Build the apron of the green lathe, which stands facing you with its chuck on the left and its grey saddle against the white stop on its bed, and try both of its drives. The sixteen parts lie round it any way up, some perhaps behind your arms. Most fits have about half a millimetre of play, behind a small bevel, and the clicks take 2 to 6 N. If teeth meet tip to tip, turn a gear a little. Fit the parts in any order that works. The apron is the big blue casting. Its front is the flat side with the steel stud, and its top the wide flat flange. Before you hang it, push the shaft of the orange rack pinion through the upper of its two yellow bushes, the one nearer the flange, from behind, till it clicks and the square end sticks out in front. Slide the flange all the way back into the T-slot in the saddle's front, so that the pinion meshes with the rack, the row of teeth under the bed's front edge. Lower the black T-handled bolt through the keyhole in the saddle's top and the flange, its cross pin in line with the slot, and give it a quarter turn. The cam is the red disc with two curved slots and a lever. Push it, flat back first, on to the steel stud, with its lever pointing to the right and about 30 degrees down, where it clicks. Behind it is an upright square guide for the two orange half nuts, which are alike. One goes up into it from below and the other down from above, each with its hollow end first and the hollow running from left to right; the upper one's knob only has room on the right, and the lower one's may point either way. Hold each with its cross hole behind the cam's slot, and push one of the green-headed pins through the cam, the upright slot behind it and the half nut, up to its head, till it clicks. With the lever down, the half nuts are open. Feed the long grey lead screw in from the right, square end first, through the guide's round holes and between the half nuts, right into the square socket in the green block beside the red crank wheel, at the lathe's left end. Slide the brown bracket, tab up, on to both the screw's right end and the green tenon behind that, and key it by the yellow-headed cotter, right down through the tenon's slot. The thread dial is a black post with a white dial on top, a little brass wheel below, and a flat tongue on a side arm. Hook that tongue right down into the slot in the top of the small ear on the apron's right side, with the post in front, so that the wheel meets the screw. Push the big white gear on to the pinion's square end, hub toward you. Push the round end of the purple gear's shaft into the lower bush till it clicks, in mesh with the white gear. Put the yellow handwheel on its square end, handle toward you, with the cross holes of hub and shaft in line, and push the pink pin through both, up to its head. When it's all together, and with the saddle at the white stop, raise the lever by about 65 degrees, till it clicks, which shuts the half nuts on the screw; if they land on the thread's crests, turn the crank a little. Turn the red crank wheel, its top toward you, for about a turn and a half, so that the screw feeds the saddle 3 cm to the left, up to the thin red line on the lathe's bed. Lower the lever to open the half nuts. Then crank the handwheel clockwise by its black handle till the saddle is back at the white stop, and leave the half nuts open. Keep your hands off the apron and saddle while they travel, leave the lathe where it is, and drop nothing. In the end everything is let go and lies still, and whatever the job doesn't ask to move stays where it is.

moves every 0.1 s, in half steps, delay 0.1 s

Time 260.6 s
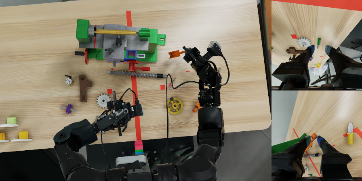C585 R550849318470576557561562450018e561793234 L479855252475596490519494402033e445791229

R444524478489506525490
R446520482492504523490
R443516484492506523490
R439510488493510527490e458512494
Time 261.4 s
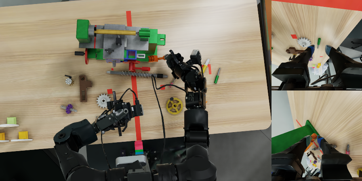C585 R528854313450568554532572439018e549796233 L479855252475596490519494402033e445791229

R441502488494506523490
R443502486491508527490
R451502487492506523490
R459502486490506519490e470502497
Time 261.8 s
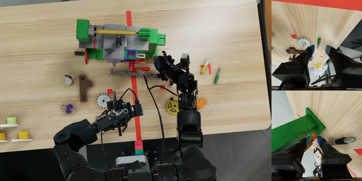C585 R517854311442561554517574434018e544797232 L479855252475596490519494402033e445791229

R465500486490506519490e470500497
R461498486490506523490
R473500489492504515490
R479500494493498513490
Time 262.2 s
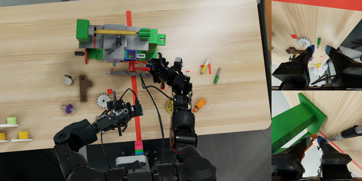C585 R511854309437557552507571430018e540797232 L479855252475596490519494402033e445791229

R478496496493496513490
R484494500493496511490
R489492505497498510490
R496488502497498506490
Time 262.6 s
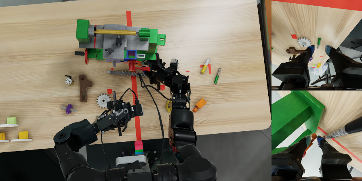C585 R506854307431554548502568426018e539796234 L479855252475596490519494402033e445791229

R506482501
R508484503
R504492502
hold
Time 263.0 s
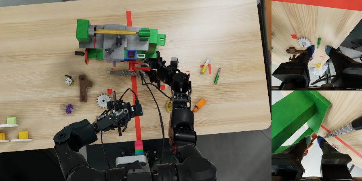C585 R506852308430553548501568426018e539796234 L479855252475596490519494402033e445791229

hold
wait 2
L496516498
L494530495500498502500
L493534491
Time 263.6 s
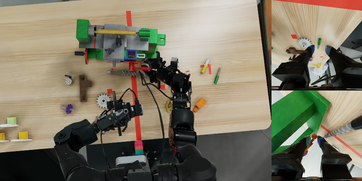C585 R506852308430553548502568426018e539796234 L478858252474596490520495402033e445791228

L497522494
L496518498e510514483
L496518500e512516481
L499518494
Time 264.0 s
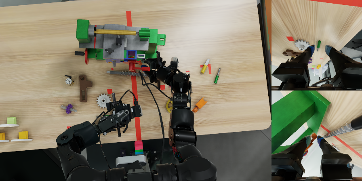C585 R506852308430553548502568426018e539796234 L477862251473596489520495402033e447793227

L498514498
L498512500
L498514500
L498516500
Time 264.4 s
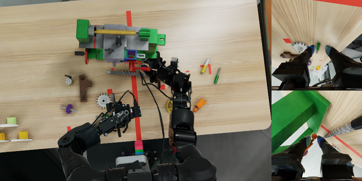C585 R506852308430553548502568426018e539796234 L477864251474596489520495402033e448794225

L498510500498500502467
L498504500498500502467
L500500500500500500481e503506492
L500500500500500500490e501504492
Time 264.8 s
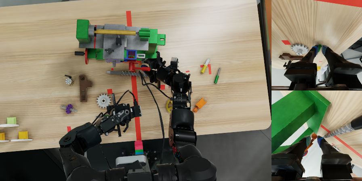C585 R506852308430553548502568426018e539796234 L477866251473596489520494402011e449794225

L500502498500500500490
L500500500500500500490
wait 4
L500470504502504496490
L501440506505506494490
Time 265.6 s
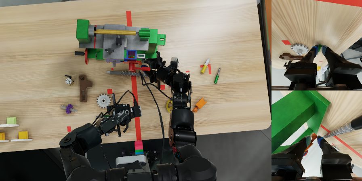C585 R506852308430553548502568426018e539796234 L477865251474596489520494402011e448795224

L506444517513516487490
L514462524520524482490
L514472524522528480490
L514474524522530480490
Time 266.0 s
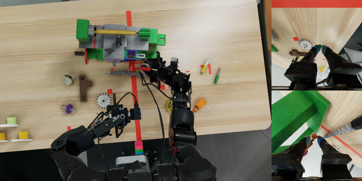C585 R506852308430553548502568426018e539796234 L479856254484599502506503400011e441792223

L512476521520530480490
L510476521520528480490
L512474521520528480490
L512474519520528482490
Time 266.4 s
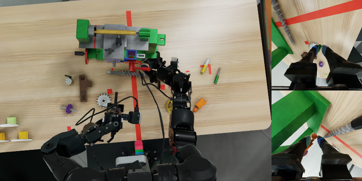C585 R506852308430553548502568426018e539796234 L482851258501598518487518403011e434788220

L512474519520528482490
L512476519520528482490
L510476519522528482490
L510476519522528480490
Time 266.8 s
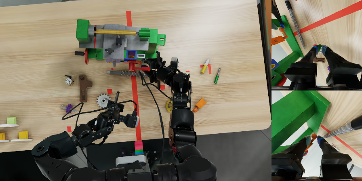C585 R506852308430553548502568426018e539796234 L485847261517594529474533409011e429784219

L508476519520528480490e478484480
L508476521520526482490e484488480
L508476523520524482490
L508480519520526482490
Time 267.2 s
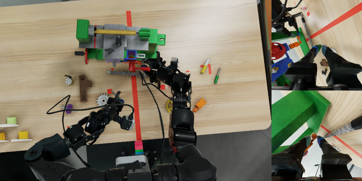C585 R506852308430553548502568426018e539796234 L489842265540584537461552424011e424780216

L506480521520526482490
L506478523520526482490e497500488
L506478523520526482490e501506488
L506476525520524480490
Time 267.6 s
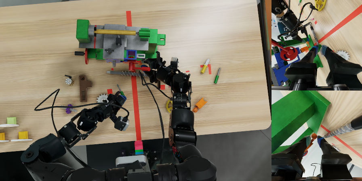C585 R506852308430553548502568426018e539796234 L491837269556573538456566439011e423779216

L508478521520526482490
L510478523522526482490
L513476526522526480490
L512478523520526482490e519518512
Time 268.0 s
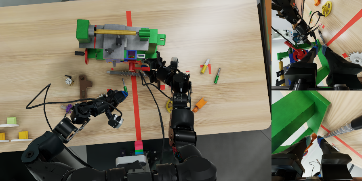C585 R506852308430553548502568426018e539796234 L494832273575556535458581460011e424780217

L510478523520526482490e521520514
L509472527522524478490
L506484523518520486490
L504488524511512491490
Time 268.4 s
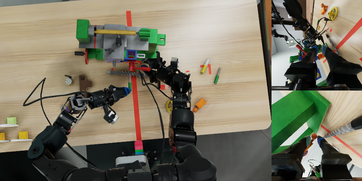C585 R506852308430553548502568426018e539796234 L496829276587542526463590478011e428783220

L502488520509508493490
L501492514506506497490
L500494516
L500494518
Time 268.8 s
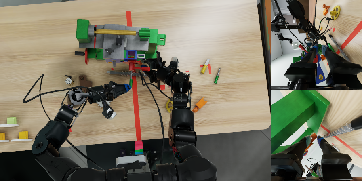C585 R506852308430553548502568426018e539796234 L497828278589539523465592483011e431783224

L500494520
L500496516502500498490
L501494512
L499496506
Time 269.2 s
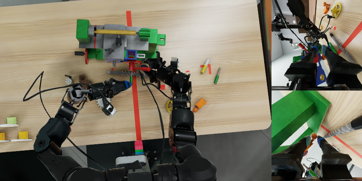C585 R506852308430553548502568426018e539796234 L497828281590538523465592483011e432784225

L500496504
L500496504
L500496504
L500496504
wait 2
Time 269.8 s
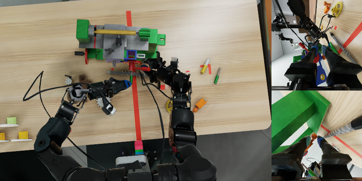C585 R506852308430553547502568426018e539796234 L497827281590538523465592484011e432784226

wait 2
R502494502504504502490
R504488502508510505490
R502488500508512505490
R498490500506508505490
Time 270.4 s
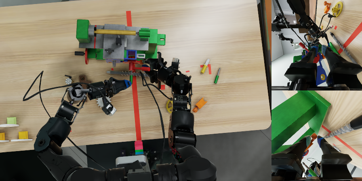C585 R507850308432551552497570428018e539797231 L497827281590538523465592484011e432784226

R498490500504504504490
R498490500
R496490500
R494490499
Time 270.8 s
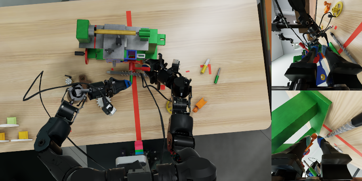C585 R507849308432549554495571430018e538798229 L497827281590538523465592484011e432784226

R496490500
R496490500
R496492502
R498498500e490498503
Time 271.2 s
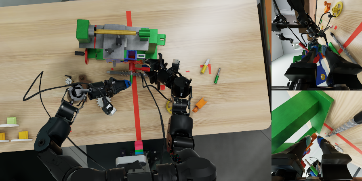C585 R507847308432549554495571430018e537799228 L497827281590538523465592484011e432784226

R498498500
hold
hold
hold
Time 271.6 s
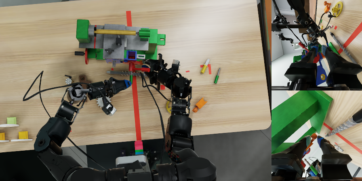C585 R507848307432549554495571429018e537799228 L497827281590538523465592484011e432784226

hold
hold
R499498506504498498490
R501496512510500497490
R501496512510500499490
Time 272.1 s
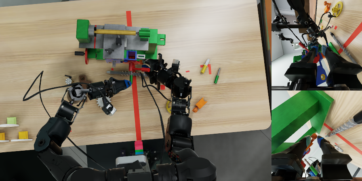C585 R507847308432549555496572431018e537798228 L497827281590538523465592484011e432784226

R500492504
R498486500
R500488500
R498488500
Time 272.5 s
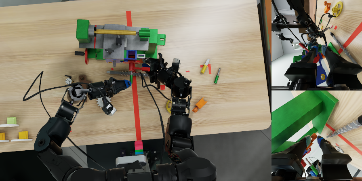C585 R507845309432547557495574433018e536799228 L497827281590538523465592484011e432784226

R498486500
R498490502
R498488502
R498486502
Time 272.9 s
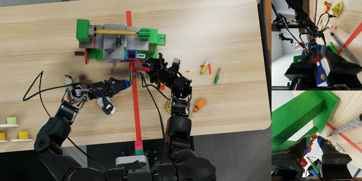C585 R508844308433548556496574432018e536799227 L497827281590538523465592484011e432784226

R498486502
R496482504
R496478504
R496480504
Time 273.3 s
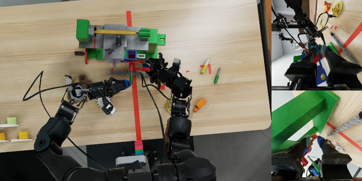C585 R508843308433549556496573432018e536799226 L497827281590538523465592484011e432784226

R496478504
R495474506
R500500500500500500490
R500500500
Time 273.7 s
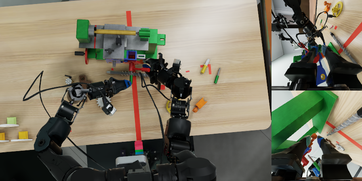C585 R508843307434550556496572430018e535799225 L497827281590538523465592484011e432784226

hold
hold
hold
R497498506503498508490
R493500509504498517490
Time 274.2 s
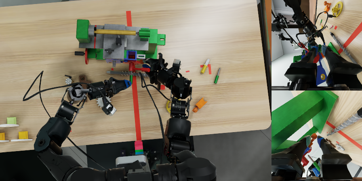C585 R508843308433549556495573431018e535799226 L497827281590538523465592484011e432784226

R493494505503498514490
R494488499499498506490
R496482502
R500478504
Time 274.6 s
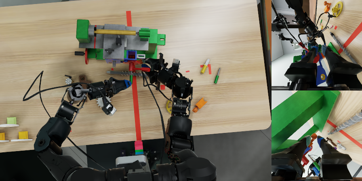C585 R507842308430545555492572431018e536799227 L497827281590538523465592484011e432784226

R498480502
R498482502
R498482502
R498484502
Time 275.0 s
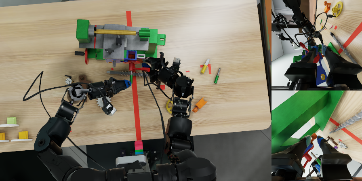C585 R507839308430545555492572431018e536799226 L497827281590538523465592484011e432784226

R498490502
R498494502
R498496502
R498496502
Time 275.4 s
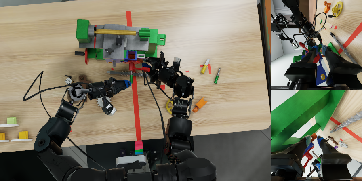C585 R507838308430545555492572431018e536799226 L497827281590538523465592484010e432784226

R498498502
R498498502
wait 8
L500502500504498500490
L500506502508496501490
L500506502508496501490
L500504502
L500500504504500500490
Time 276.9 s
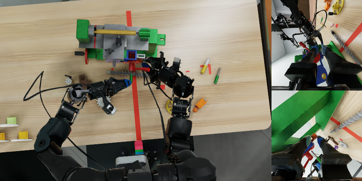C585 R507838308430545555492572431018e535799226 L497827282589537526465593487010e432784225

L499498508
L501500510
L501500510
L501498512
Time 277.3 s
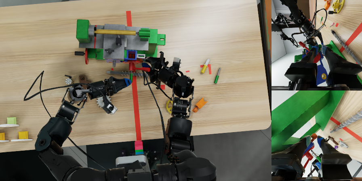C585 R507838308430545555492572431018e535799226 L497827283589536527466593488010e433784226

L499500514
L499500514
L498500516
L501500514
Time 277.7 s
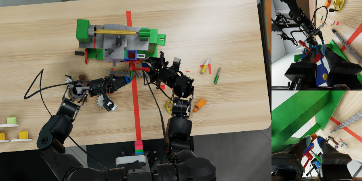C585 R507838308430545555492572431018e535799226 L497827286589537527465593489010e434784228

L501500514
L499500508
L500502504
hold
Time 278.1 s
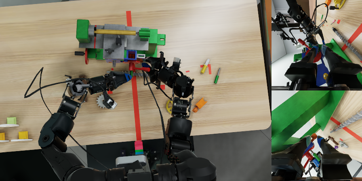C585 R507838308430545555492572431018e535799226 L497827287589537527465593489010e435784229

hold
R498498500502500500518
R498498500502500500518
R500500498500500500515
R509512495
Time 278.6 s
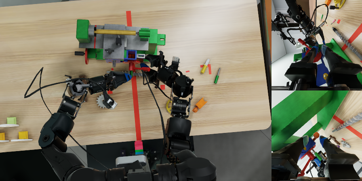C585 R506836309429542556490573433034e535799226 L497827288589537527465593489010e435784229

R509512495
R507510495
R504508496
R515498491
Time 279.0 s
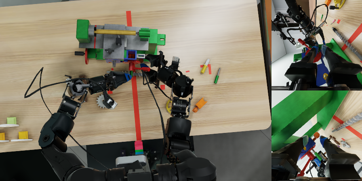C585 R506837309429542556491573433035e535799226 L497827288589537527465593489010e435784229

R524492486
R528490485
R517496490
R513496491
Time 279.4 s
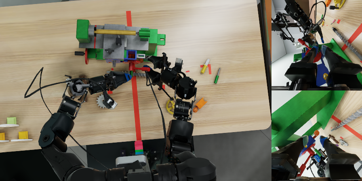C585 R509835307429543556491573432035e536800224 L497827288589537527465593489010e435784229

R513496491
R517494492
R515496491
R515494491
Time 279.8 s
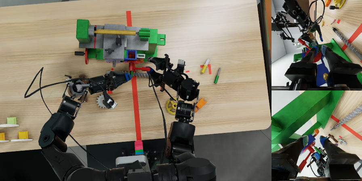C585 R511834305429543556492573432035e537800222 L497827288589537527465593489010e435784229

R513496491
R511498495
R506500497
R504500498
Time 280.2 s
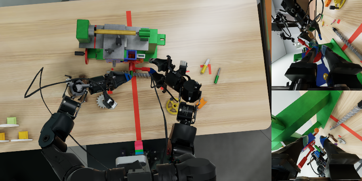C585 R512833304429543556492573433035e538801221 L497827288589537527465593489010e436784229

hold
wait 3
L500500500502502500490
L498500498504506500490
L498500500
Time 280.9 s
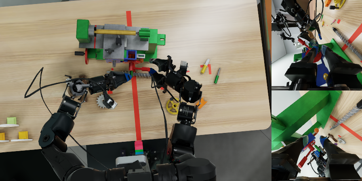C585 R513833304429543556491573432035e538801221 L497827288589536527465593489010e436784229

L500498504
L501496510
L501496514
L499496512
